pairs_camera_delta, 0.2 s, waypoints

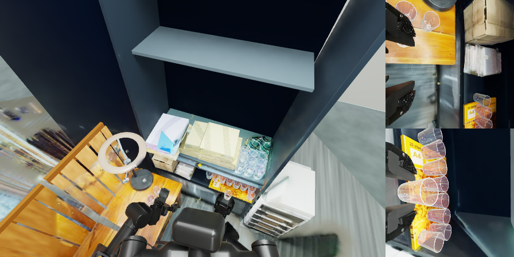R 236 467 1326, 44 -42 79, 88 37 -28, 44. L -151 465 1233, 20 10 98, 93 29 -22, 69. Camera 1397, 2 -63 -78

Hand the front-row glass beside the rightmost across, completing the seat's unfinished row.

R: position x=-59 y=-1 z=-10 rotation rx=+0.1 ry=-5.7 rz=-7.0 grip=-11 | L: position x=+46 y=-18 z=-4 rotation rx=+0.3 ry=+6.0 rz=+7.5 grip=+1
